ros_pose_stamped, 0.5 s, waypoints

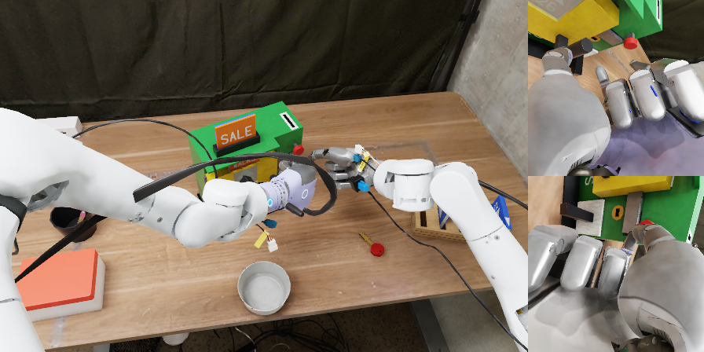R 625 -121 197, 39 88 -26, -37 41 83, 0, tips -53 -158 222, -53 -162 224, -30 -142 132, -9 -145 129, 10 -152 121. L 566 -37 183, 85 16 -50, 19 -98 1, 39, tips -58 148 217, -57 197 218, -24 157 120, -4 160 116, 15 165 107. Camera 35 94 876, 62 -11 -77, -18 -98 0
right_pose: {position: {x: 0.6249, y: -0.1206, z: 0.1971}, orientation: {x: -0.045, y: 0.793, z: 0.541, w: 0.274}}
right_gripper: {position: 0.0000}
right_thumb: {thumb_x: -0.0528, thumb_y: -0.1581, thumb_z: 0.2222}
right_index: {index_x: -0.0529, index_y: -0.1621, index_z: 0.2242}
right_middle: {middle_x: -0.0301, middle_y: -0.1419, middle_z: 0.1321}
right_ring: {ring_x: -0.0094, ring_y: -0.1447, ring_z: 0.1286}
right_little: {little_x: 0.0095, little_y: -0.1520, little_z: 0.1209}
left_pose: {position: {x: 0.5658, y: -0.0369, z: 0.1834}, orientation: {x: -0.861, y: -0.085, z: -0.500, w: 0.046}}
left_gripper: {position: 0.0387}
left_thumb: {thumb_x: -0.0584, thumb_y: 0.1482, thumb_z: 0.2166}
left_index: {index_x: -0.0567, index_y: 0.1972, index_z: 0.2176}
left_middle: {middle_x: -0.0245, middle_y: 0.1575, middle_z: 0.1197}
left_ring: {ring_x: -0.0036, ring_y: 0.1595, ring_z: 0.1159}
left_little: {little_x: 0.0153, little_y: 0.1655, little_z: 0.1074}

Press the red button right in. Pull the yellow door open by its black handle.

right_pose: {position: {x: 0.6305, y: -0.1145, z: 0.1965}, orientation: {x: -0.045, y: 0.793, z: 0.542, w: 0.275}}
left_pose: {position: {x: 0.5656, y: -0.0367, z: 0.1831}, orientation: {x: -0.861, y: -0.085, z: -0.499, w: 0.047}}
left_gripper: {position: 0.0419}
left_thumb: {thumb_x: -0.0584, thumb_y: 0.1484, thumb_z: 0.2165}
left_index: {index_x: -0.0566, index_y: 0.1970, index_z: 0.2176}
